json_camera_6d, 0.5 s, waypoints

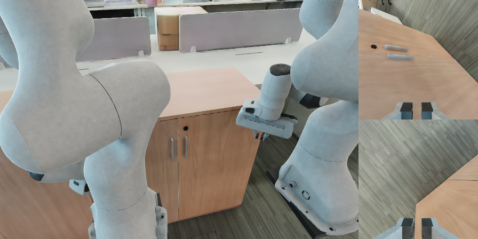R 315 67 862, -2 80 60, -91 -27 32, 9. L -230 153 773, 39 15 91, -30 95 -3, 9. Camera 941, 0 -80 -59
{"right": {"position": [0.315, 0.067, 0.862], "rotation": [-0.416, 0.538, -0.733, -0.909, -0.268, 0.320], "gripper": 0.009}, "left": {"position": [-0.230, 0.153, 0.773], "rotation": [0.871, 0.265, -0.414, -0.305, 0.952, -0.032], "gripper": 0.009}}

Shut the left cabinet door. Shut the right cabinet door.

{"right": {"position": [0.315, 0.005, 0.816], "rotation": [-0.420, 0.538, -0.731, -0.907, -0.271, 0.322], "gripper": 0.078}, "left": {"position": [-0.230, 0.092, 0.728], "rotation": [0.872, 0.266, -0.412, -0.306, 0.951, -0.034], "gripper": 0.078}}
